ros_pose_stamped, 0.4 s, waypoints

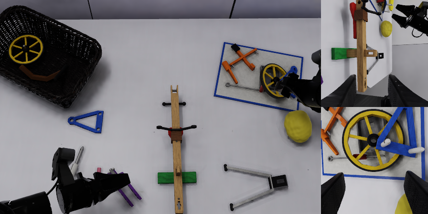R 444 -295 86, 46 29 -84, -21 -88 -43, 64. L 213 100 129, 36 -86 -37, -1 -40 92, 35. Camera 28 14 931, 40 0 -92, 1 -100 0
right_pose: {position: {x: 0.4437, y: -0.2946, z: 0.0861}, orientation: {x: -0.945, y: 0.155, z: -0.214, w: 0.191}}
right_gripper: {position: 0.0644}
left_pose: {position: {x: 0.2127, y: 0.1003, z: 0.1291}, orientation: {x: 0.822, y: 0.094, z: 0.156, w: 0.540}}
left_gripper: {position: 0.0351}

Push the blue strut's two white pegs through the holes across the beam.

right_pose: {position: {x: 0.4525, y: -0.3356, z: 0.0805}, orientation: {x: -0.909, y: 0.284, z: -0.224, w: 0.207}}
right_gripper: {position: 0.0648}
left_pose: {position: {x: 0.2128, y: 0.1005, z: 0.1291}, orientation: {x: 0.822, y: 0.094, z: 0.156, w: 0.539}}
